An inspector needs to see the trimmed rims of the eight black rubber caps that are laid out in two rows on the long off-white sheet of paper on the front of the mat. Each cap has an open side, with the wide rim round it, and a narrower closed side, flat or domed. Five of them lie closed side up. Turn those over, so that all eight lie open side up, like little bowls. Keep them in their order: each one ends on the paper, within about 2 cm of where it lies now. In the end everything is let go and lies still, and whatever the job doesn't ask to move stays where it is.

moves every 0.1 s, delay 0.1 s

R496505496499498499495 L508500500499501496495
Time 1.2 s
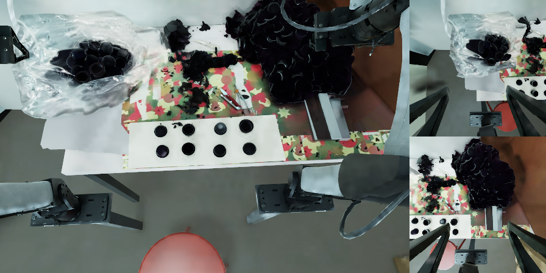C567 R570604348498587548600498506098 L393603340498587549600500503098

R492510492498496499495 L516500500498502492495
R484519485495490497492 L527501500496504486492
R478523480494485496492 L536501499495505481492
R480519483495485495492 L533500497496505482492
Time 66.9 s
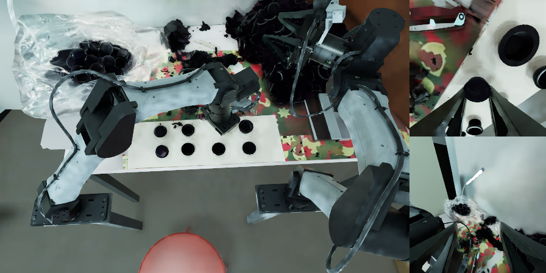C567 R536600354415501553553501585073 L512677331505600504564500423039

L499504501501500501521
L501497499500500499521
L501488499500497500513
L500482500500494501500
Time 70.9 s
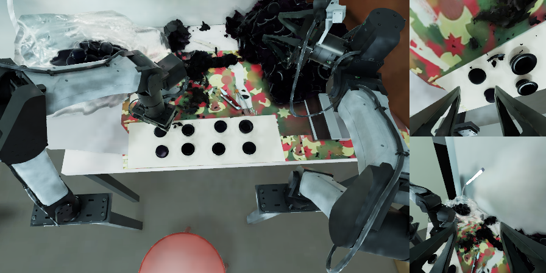C567 R536600354415501553553501585073 L465670331497600499591502458059

L501495498
L500496498
L500496498
L500496498
L500496498
L500496498
L501496498
L501497499
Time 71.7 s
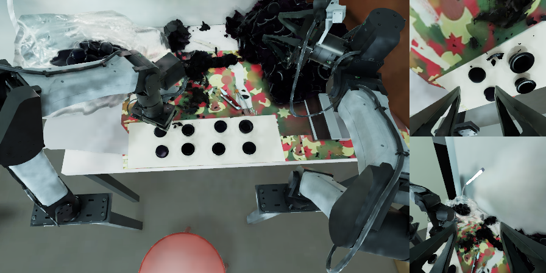C567 R536600354415501553553501585073 L465669330498600499591502458059

hold
hold
hold
L498512500499499500500
L497522500498500501500
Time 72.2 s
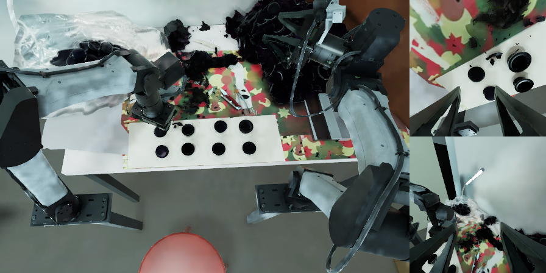C567 R536600354415501553553501585073 L465669330499600499591501458059

L496528500
L499524501
L500524501
L501523501
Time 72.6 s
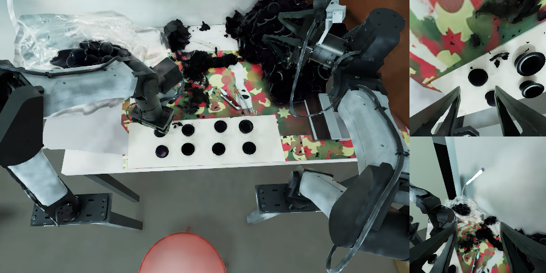C567 R536600354415501553553501585073 L464674330499600499591500459059

L500523501
L500521500498499502500
L500519500498498502500
L501510501499499501495
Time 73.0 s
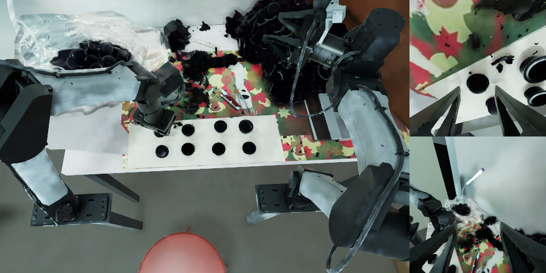C567 R536600354415501553553501585073 L464677330499600499591500459059

L500504502500501500495
L500503501500501501493
L499503501500501501495
L499503500
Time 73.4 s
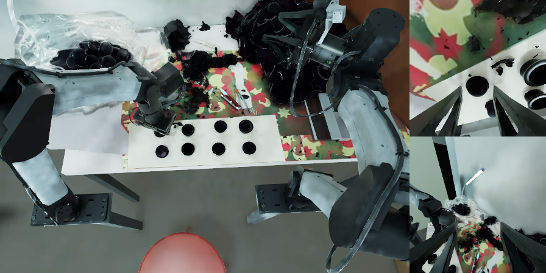C567 R536600354415501553553501585073 L465678330500600500592500460052

L499503500
L499503500
L499503500
L499503500
L499503500
L499503500
L499503500
L500503500
L500503499
L500503499
L499508497497502501500
L498514495495502502500
L498514495495502502500
L498512496496501502500
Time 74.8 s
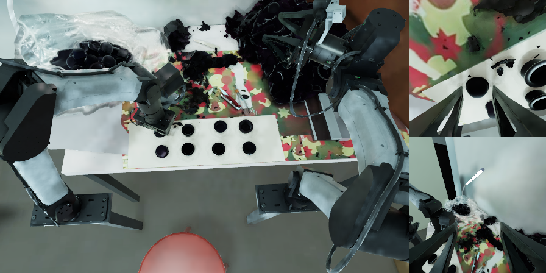C567 R536600354415501553553501585073 L464680330499600498591500459051

L499507498
L499505498
L499505498
L499501500500500501495
L500497501501500500495
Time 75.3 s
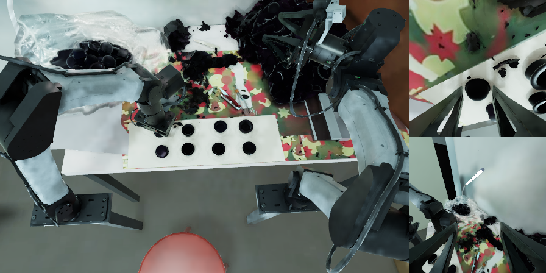C567 R536600354415501553553501585073 L464680330499600497591500459049

L499497501501500500492
L500497501501500500492
L500497501501500500492
L500497501501500500492
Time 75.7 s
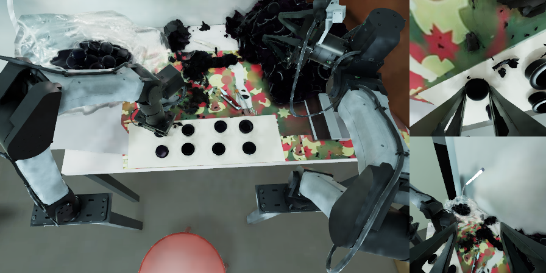C567 R536600354415501553553501585073 L464680330499600497591500459040

L500497501501500500495
L500497501501500500495
L501486501500499494506
L503474502499498488500
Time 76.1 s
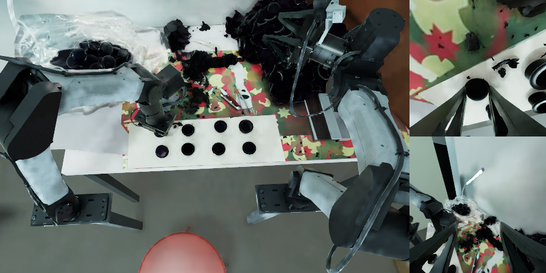C567 R536600354415501553553501585073 L464680330499600498591500459040

R493509497500498500500 L505465502497496481500
R485519493500496500500 L507464500495496477500
R478529489500494500500 L510469496493497477500
R473531488500494500500 L513475493492499477500
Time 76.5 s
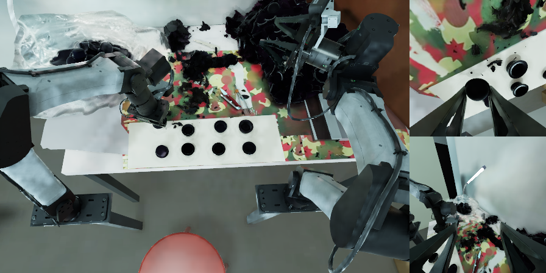C567 R533606353414501550550503586073 L465668333519598499592481465040

R479522490502496500500 L514481493492500481500
R479520491504496500500 L515481494493500480500
R479522492504495500500 L517478497493500478500
R480520493503495500500 L516479498495500480500
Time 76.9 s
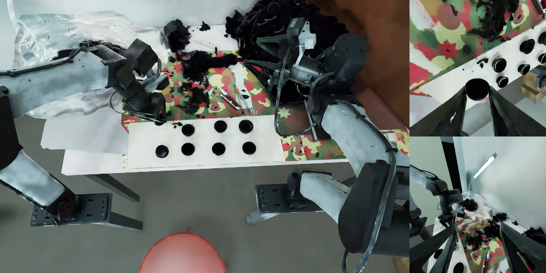C567 R526614349411502545545504589073 L467664332534594493589466469040

R479522492503495500500 L520477500496499478500
R477521491504495500500 L523476501496499477500
R479519492504495500500 L521478501496499479500
R478521492504494500500 L523477504495498478500
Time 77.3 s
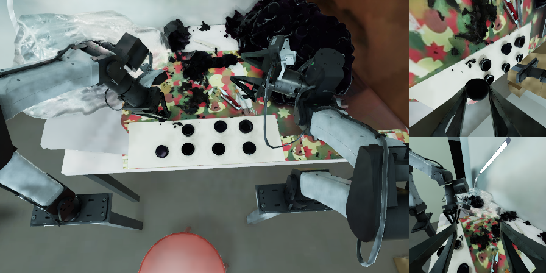C567 R517625345407503537537506593073 L471658333552585490581448474040

R477520492505493501500 L525476504495497476500
R479518491505494501500 L523478504496498478500
R478519490505492501500 L524477505496497477500
R476517490506491501500 L526475506496497476500
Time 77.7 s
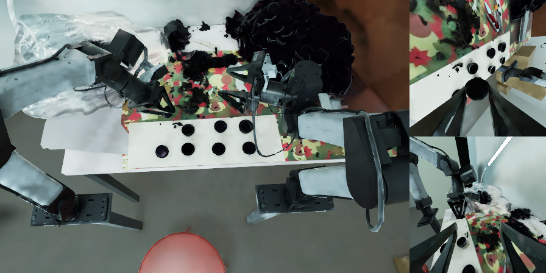C567 R511633342405503530530506595073 L475655334564576488573435479040

R478515492506491501500 L524476506497498478500
R478515491506488502500 L524476507496497475500
R478511491507485502500 L524476508496497473500
R483506493506487502500 L520479506497498477500
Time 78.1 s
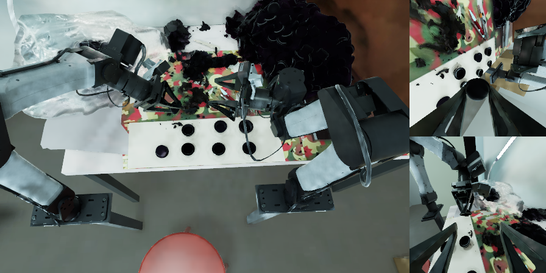C567 R503643340402504519519507598073 L481652335579561488559421487040

R487496495507488503500 L519478507498498475500
R491491496507489503500 L519476508498498472500
R487496497503491502500 L517477507497497469500
R484501498499494500500 L517475508498497468500
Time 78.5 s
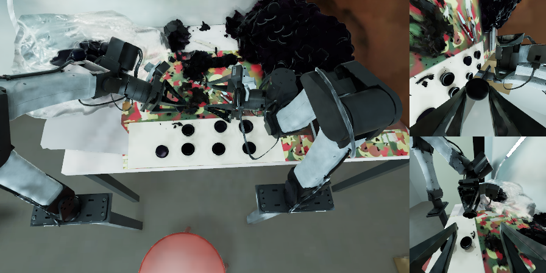C567 R500643339400501510510503599073 L485651335589544490543410496040

R487502498499496500500 L515473508501499474500
R489501500 L513474508502499473500
R490501503 L511476508501499472500
R489499503 L509486504500499474500
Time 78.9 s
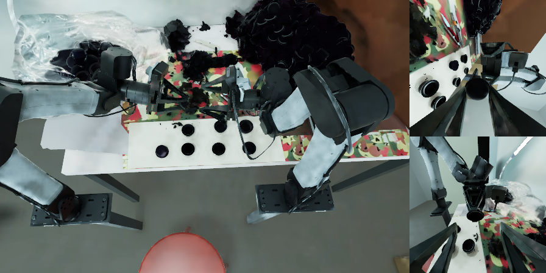C567 R496644337400502506506504600073 L488648337597522495522402502040

R490498504 L508487502501500477500
R491499505 L507482501504501480500
R495497504501500500500 L504475499507502485500
R497494503502499501500 L501472499508503490500
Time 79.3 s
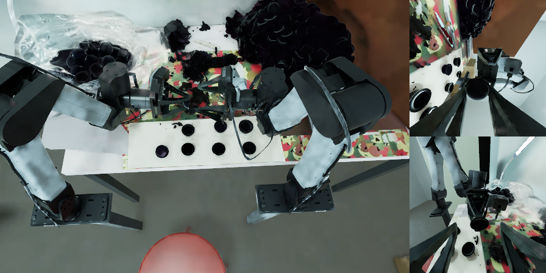C567 R494644337400501505505503600073 L489649339600508498508401508040

R498494502 L500478497507503493500
R498494502 L501484496505503496500
R498495503 L501486496505503496500
R498495503 L501487497505502496500
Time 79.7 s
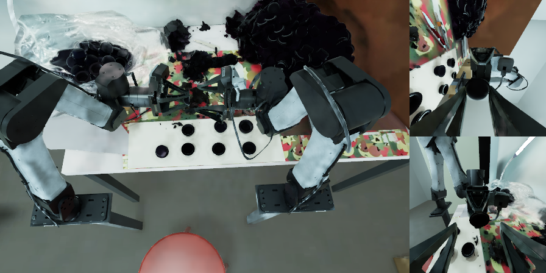C567 R494644337400501505505503600073 L489646339600503497504400506040

R498495503 L501488497505502497500
R498495503 L501489497505502497500
R498495503 L501490497505502497500
R499495503 L501490497505502497500
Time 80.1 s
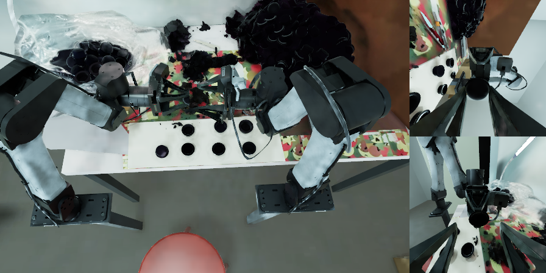C567 R494643338400501505505502600073 L489646339600503497503400506040

R499497501 L501490497505502497500
L501490497505502497500
L501490497505502497500
L500491497505502497500
